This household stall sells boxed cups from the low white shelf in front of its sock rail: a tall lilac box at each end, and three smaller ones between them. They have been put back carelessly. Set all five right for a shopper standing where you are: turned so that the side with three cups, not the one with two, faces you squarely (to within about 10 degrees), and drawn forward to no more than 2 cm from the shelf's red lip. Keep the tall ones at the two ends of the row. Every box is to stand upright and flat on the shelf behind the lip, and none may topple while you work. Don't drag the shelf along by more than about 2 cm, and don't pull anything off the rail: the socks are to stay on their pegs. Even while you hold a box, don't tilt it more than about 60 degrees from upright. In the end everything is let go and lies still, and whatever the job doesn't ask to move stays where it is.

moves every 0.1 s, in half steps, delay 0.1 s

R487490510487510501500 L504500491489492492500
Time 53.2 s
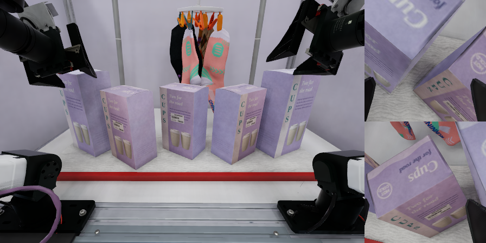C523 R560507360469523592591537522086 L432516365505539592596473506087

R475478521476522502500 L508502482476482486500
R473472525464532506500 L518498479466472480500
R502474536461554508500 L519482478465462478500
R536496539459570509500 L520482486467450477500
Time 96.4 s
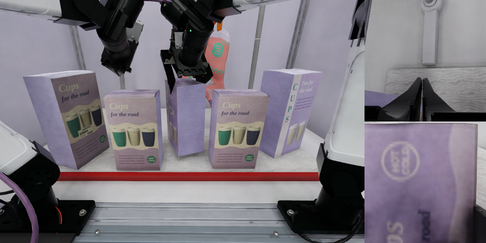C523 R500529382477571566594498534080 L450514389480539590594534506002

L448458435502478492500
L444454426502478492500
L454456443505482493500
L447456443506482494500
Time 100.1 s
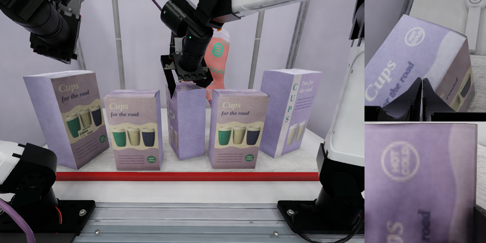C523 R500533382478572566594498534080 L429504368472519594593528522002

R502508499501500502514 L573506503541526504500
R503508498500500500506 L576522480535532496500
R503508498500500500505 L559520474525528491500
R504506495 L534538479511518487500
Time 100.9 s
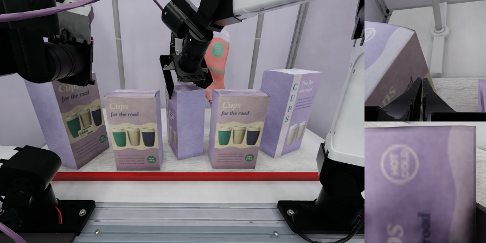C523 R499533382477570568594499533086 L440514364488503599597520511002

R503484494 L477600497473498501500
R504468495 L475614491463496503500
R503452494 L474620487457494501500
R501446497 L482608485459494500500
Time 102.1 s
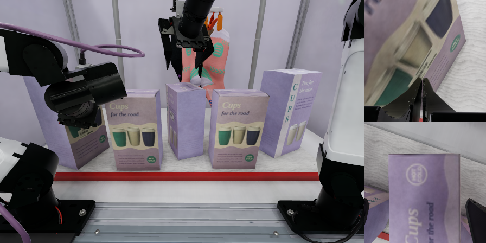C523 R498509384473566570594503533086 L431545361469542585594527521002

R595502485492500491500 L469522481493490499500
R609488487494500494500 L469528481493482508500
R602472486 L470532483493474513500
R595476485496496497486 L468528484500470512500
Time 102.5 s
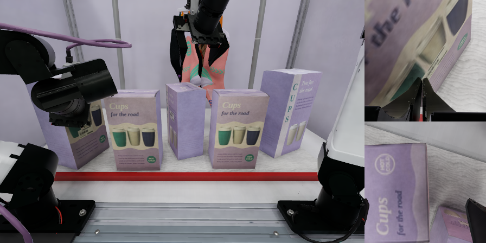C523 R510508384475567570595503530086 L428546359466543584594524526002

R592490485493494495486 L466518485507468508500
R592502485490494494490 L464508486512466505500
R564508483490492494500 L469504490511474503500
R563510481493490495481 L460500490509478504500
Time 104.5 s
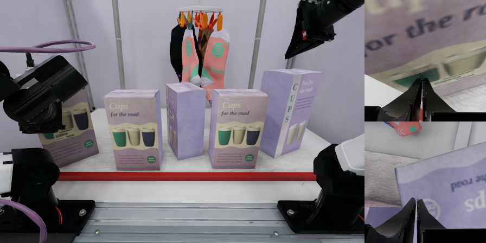C523 R575503379478552583597512519002 L410546356450535579587518546002

R530496492509474511500 L523524480491504505500
R554498490511480515500 L527516471493502504500
R533502489505482513500 L505498472502492499500
R523502487506476515500 L478470478511482491500
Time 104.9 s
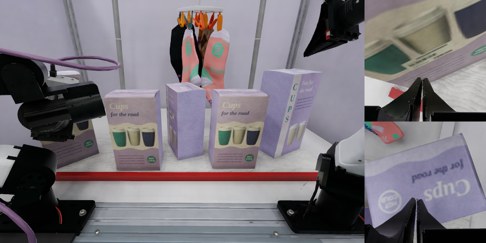C523 R589502377479544587598512517001 L416553354455541579589531535002

R525500484508474518500 L468454484512480489500
R549496477511480519500 L465450487507482492500
R532494484510482517500 L470460492503488496500
R493492492509478516500 L457450485494492510500
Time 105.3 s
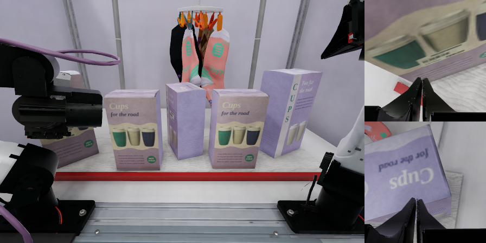C523 R600503375477542588597515519001 L413548353451540577587522544002

R463490496508476514500 L445438480485496522500
R459482493507482512500 L436426476482498529500
R467484494505486513500 L435416475480500534500
R470486496502488512500 L441414476479506540500
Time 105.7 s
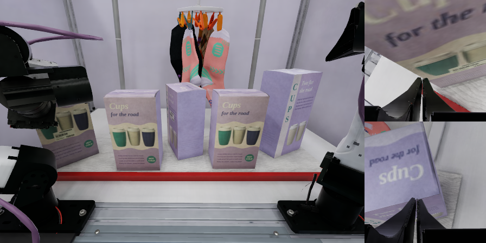C523 R599504375471540587596516525001 L405540350444541572583530547002

R476488498502490512500 L443408480480508541500
R484494500501494511500 L457430485486506533500
R491500500498496508500 L462424489487508535500
R496502500 L470416496485510538500
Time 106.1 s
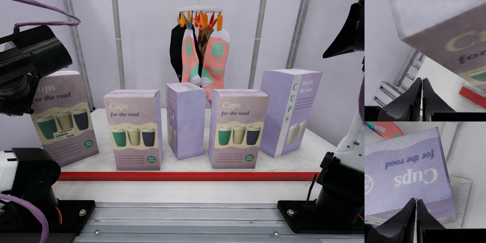C523 R596502375466537586594519529001 L398531346439538569577547543002

L469408499488508536500
L471396505491506537500
L476394514490508540500
L488400523492514534500
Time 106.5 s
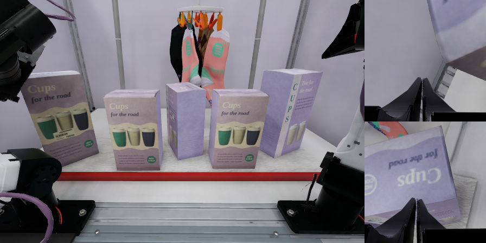C523 R596502375465538586593521529001 L394521346434532568569562538002

L502402540493518532500
L509404552493520532500
L514402561494520531500
L518408573496518530500
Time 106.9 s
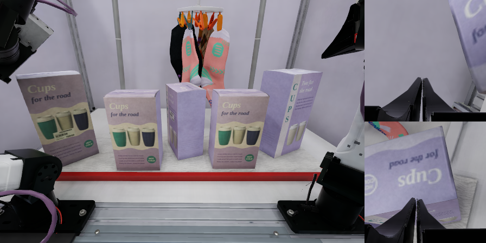C523 R596502375465538586593521529001 L393508351432524570556577529002

L524412579500520525500
L527414584504520523500
L522430563508516514500
L526436566511516512500
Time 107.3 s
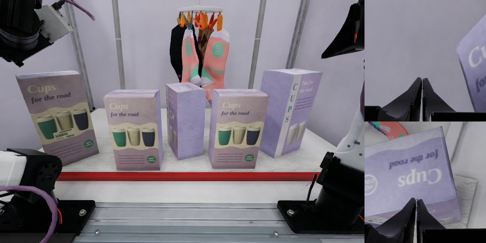C523 R596502375465538586593521529001 L396500362434519573546587519002

L529440568512518509500
L534440582512518509500
L531450567511516508500
L535456570512518505500
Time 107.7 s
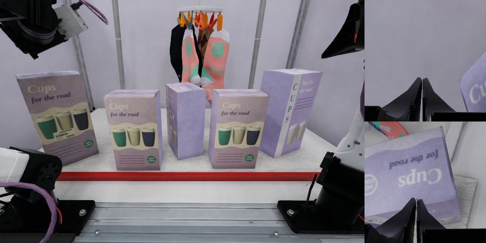C523 R596502375465538586593521529001 L400497373437515576539591515002

L539458570515518503500
L545460580517520502500
L537462562518518499500
L543472565517520497500
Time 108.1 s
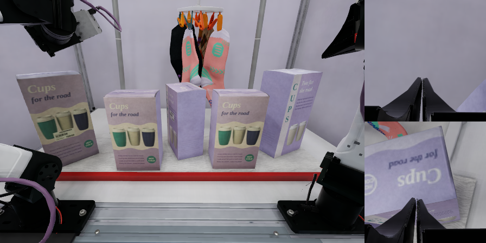C523 R596502375465538586593520529001 L405495383440513579536593512002

L550480568516520496500
L558484578516522496500
L546486561515518494500
L549494559515520494500
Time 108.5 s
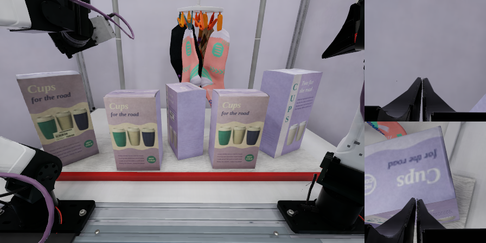C523 R596502375465538586594520529001 L411498393444512582534594509002

L551496558517520490500
L562506569516522488500
L553510557513520490500
L554520555511520487500
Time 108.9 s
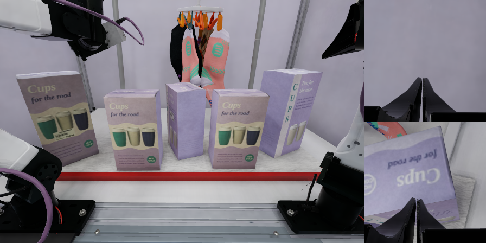C523 R596502375465538586594520529001 L418500401450511586536593509002

L556522551514520483500
L563530559514520480500
L554528547513518481500
L553536546511516475500
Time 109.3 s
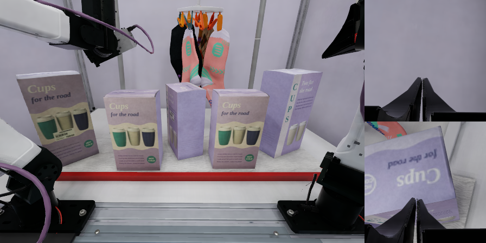C523 R596502375465538586594520529001 L423505407454512588538592508002

L554538543515516469500
L562546550515516462500
L552536540514514467500
L546540536513512458500
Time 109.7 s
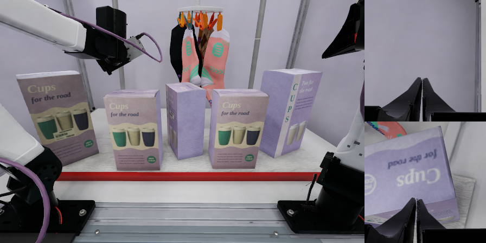C523 R596502375465538586594520529001 L430514414459516590546589505002

L540538535516508447500
L527534531515504437500
L514528529513500433500
L494502517512494431500
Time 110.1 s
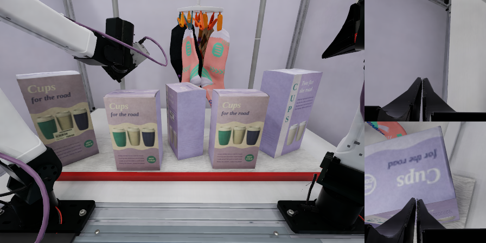C523 R596502375465538586594520529001 L434522417464522591562578506002

L474478510513490429500
L461458499511486430500
L453448485509486431500
L448436469506486433500
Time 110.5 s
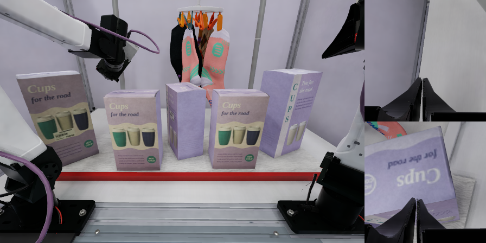C523 R596502375465538586594520529001 L426522418461531587579560514002

L448428456505488435500
L464442461505494447500
L471450452498496448500
L473458444492498449500
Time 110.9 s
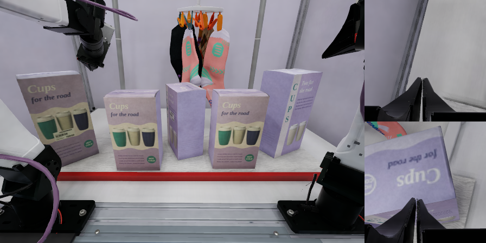C523 R596502375465538586594520529001 L416514413462539584589540522002

L480458452492500454500
L484454443491500452500
L496460440492504454500
L500462443492504457500
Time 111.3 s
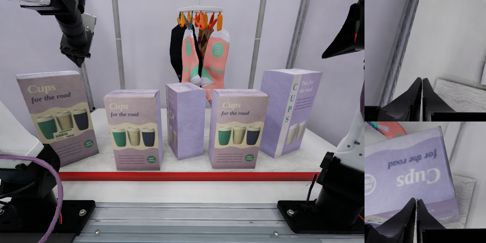C523 R596502375465538586594520529001 L410510407467552579594525523002

L504466445492506457500
L512470452491506459500
L515472457492508461500
L520478466492508465500
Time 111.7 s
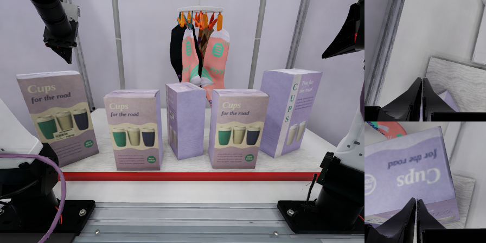C523 R596502375465538586594520529001 L406506400474561575596513523002

L519486478496506472500
L521488481494506473500
L520484482496506472500
L513476481497504470500
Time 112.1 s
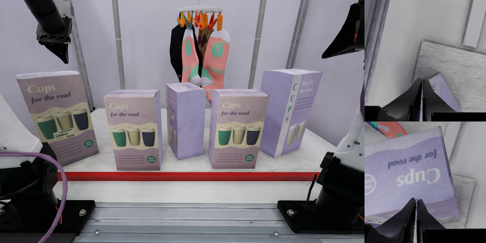C523 R596502375465538586594520529001 L407507396481568571598505521002

L513474481496502468500
L515476482498504471500
L521480488501504477500
L523482492504504482500
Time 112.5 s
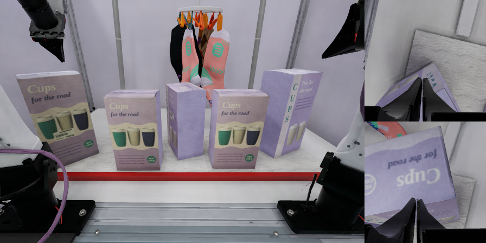C523 R596502375465538586594520529001 L406506394487573567598497521002

L520480495506504485500
L516476500508502489500
L513474502508500491500
L511478503508500493500
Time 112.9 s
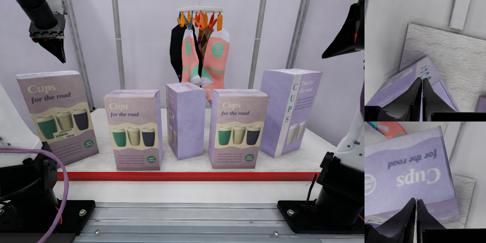C523 R596502375465538586594520529001 L408505394491573567598494520002

L507488501506500494500
L504496500
hold
hold
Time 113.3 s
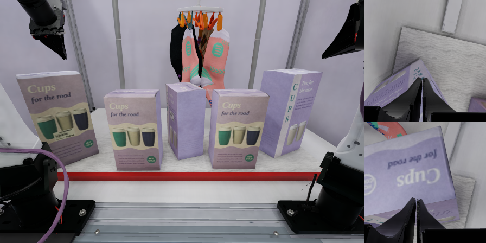C523 R596502375465538586594520529001 L408504394493572569598491520002

hold
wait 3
R509522479 L485504506491498496500
R516542459 L472512516481498490500
R519558444 L463518523473496485500
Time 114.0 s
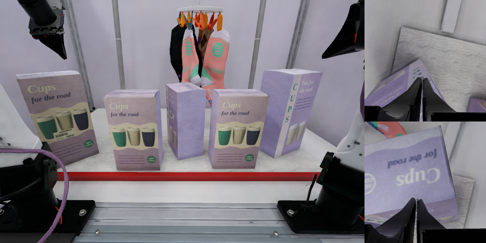C523 R598503373467539586594518528001 L407503394493573568597489522002

R508580449498496505500 L465538524465498483500
R493592463499492507500 L477556513461502480500
R483592473502490508500 L486554503461504480500
R483588486505492504500 L489554497463504479500
